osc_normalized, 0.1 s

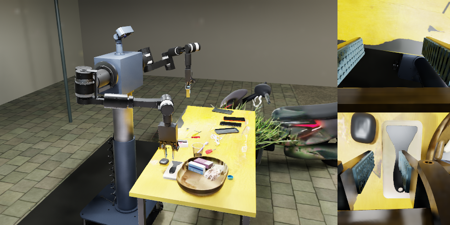R 459 -327 91, -2 22 -98, 100 9 0, 34. L 350 388 222, 2 5 -100, 23 -97 -4, 76. Camera 948 -1675 863, -32 88 -34, 94 34 0

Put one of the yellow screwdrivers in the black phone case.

[-0.108, -0.015, 0.086, -0.033, -0.003, -0.005, 0.17, 0.059, -0.133, -0.071, 0.021, -0.026, 0.144, -0.65]
